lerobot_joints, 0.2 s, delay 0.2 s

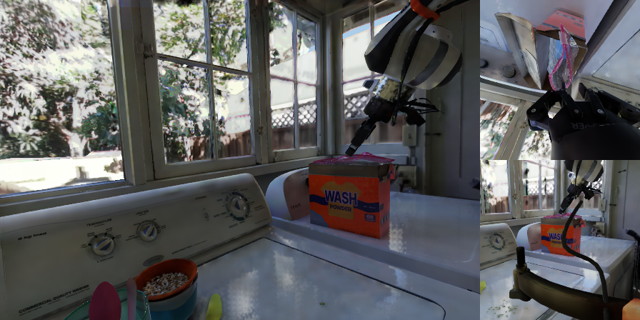R joints -9 18 -18 -102 40 146 -73, 702 -289 261, 57 3 -82, -26 95 -15, 36. Camera 358 427 310, 78 -62 -8, -62 -78 -6
{"j1.pos": -8.9, "j2.pos": 18.3, "j3.pos": -18.1, "j4.pos": -101.6, "j5.pos": 39.6, "j6.pos": 146.0, "j7.pos": -72.7, "grip.pos": 42}

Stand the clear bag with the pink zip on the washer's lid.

{"j1.pos": -9.3, "j2.pos": 20.6, "j3.pos": -17.1, "j4.pos": -100.7, "j5.pos": 41.6, "j6.pos": 149.2, "j7.pos": -74.2, "grip.pos": 42}
